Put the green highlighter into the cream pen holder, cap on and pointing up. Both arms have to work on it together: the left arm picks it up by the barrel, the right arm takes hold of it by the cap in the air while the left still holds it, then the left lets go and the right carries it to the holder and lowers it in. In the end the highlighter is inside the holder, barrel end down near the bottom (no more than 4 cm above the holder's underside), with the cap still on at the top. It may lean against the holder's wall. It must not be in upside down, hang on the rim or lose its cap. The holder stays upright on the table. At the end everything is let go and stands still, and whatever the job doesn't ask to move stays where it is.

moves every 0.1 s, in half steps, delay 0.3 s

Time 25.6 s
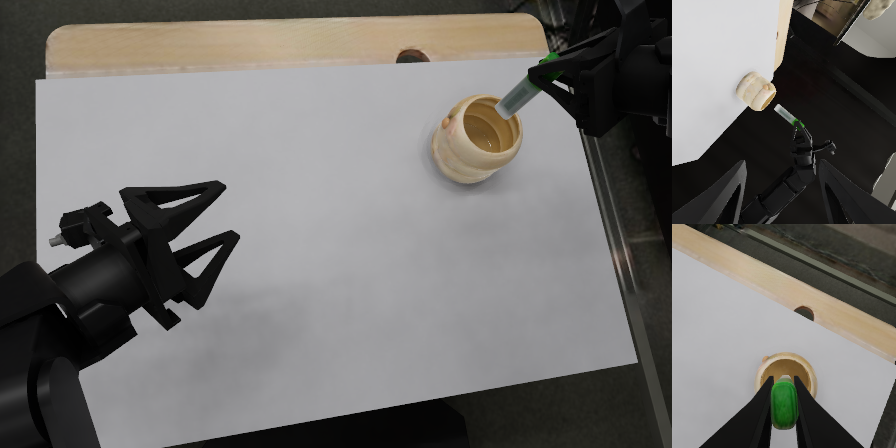C574 R568598318459576551578500563015e625570226 L491601277571532563481423561055e471595175

hold
R500518498
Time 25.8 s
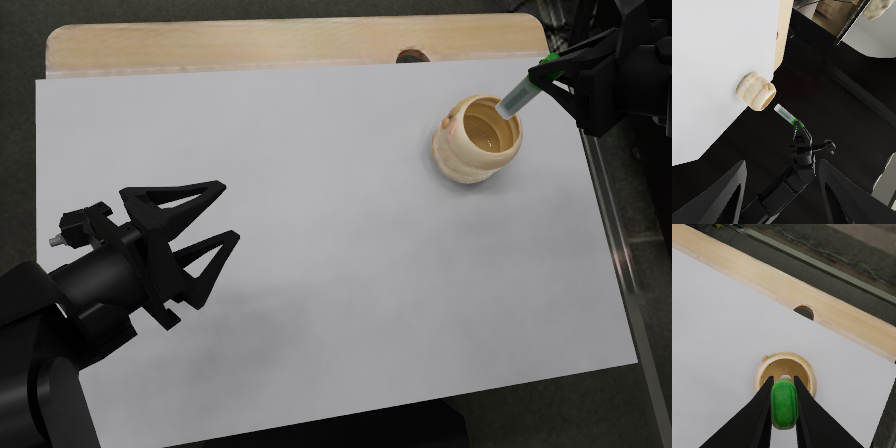C574 R569598318460576551578500562015e625570226 L491601277571532563481423561055e471595175

R501538496
R501566492494500499490
R502586488494500497490
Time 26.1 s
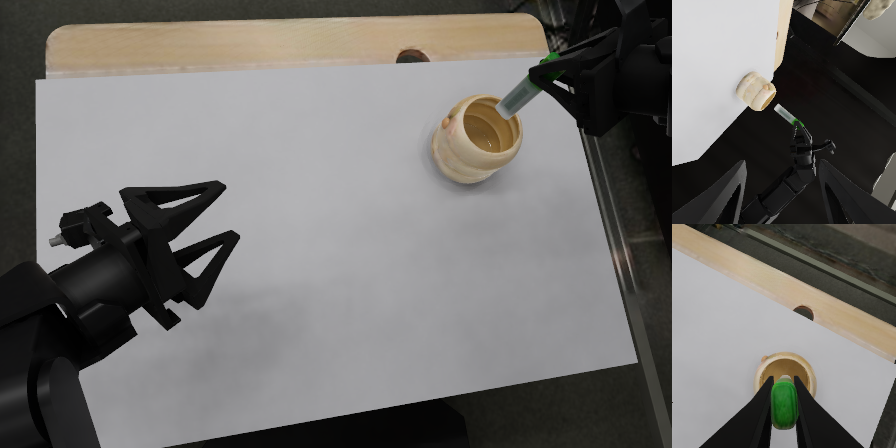C574 R568598319459575551578500563015e625570226 L491601277571532563481423561055e471595175

R502570488494502497490
R492566485492500499490
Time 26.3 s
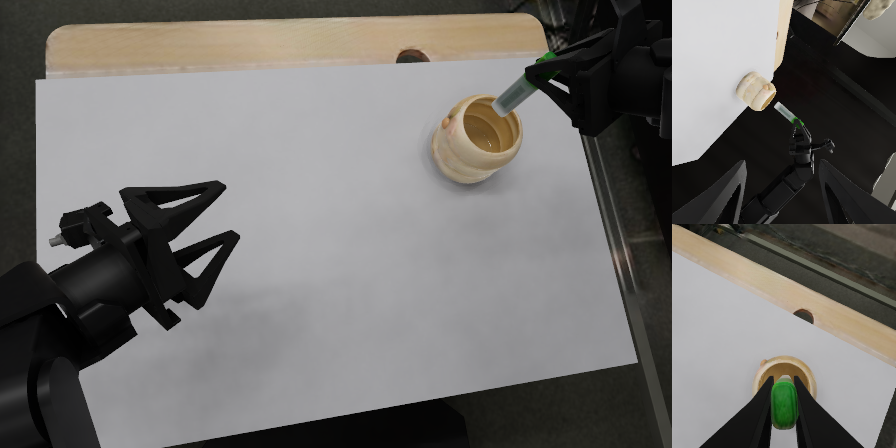C574 R568600319458574552578500563015e625570226 L491601277571532563481423561055e471595175

R487558492
R491560491
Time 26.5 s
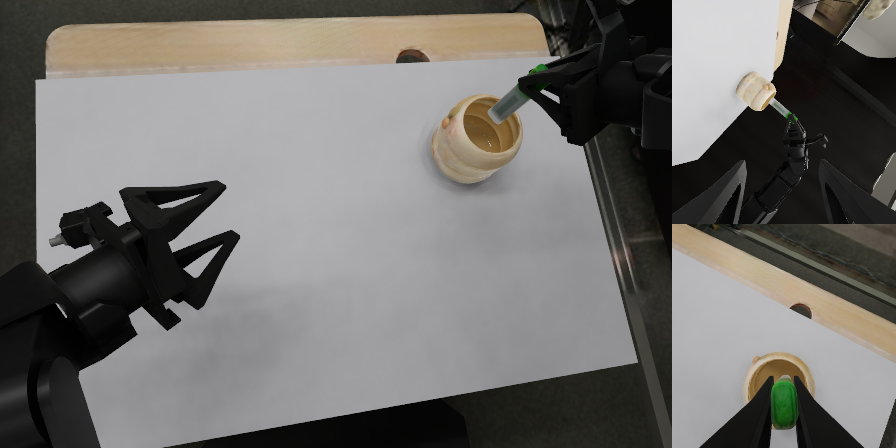C574 R571609319460576551579500562015e625571225 L491601277571532563481423561055e471595175

R493540491
R493534493
